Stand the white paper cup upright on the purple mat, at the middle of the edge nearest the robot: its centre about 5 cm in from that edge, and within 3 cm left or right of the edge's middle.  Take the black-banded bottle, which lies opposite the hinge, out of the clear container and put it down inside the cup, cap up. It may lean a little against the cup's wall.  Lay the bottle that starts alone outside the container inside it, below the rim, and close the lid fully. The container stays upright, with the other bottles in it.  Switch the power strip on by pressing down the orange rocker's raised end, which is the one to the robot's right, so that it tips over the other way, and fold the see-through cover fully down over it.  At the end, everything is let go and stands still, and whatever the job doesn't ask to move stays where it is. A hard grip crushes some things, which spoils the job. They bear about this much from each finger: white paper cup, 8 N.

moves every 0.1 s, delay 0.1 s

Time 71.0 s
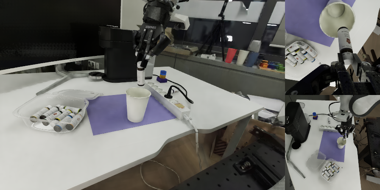C526 R504530365477594474576501435022e559401291

R496502515494499503490
R495501514495499503490
R493500512496498502490
R491499511496498502490
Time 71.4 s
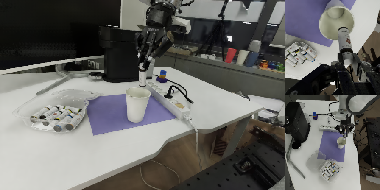C526 R505531366475593472576501435021e557402293

R489497510497498502490
R489497509497499502490
R490497509497499501490
R492498509
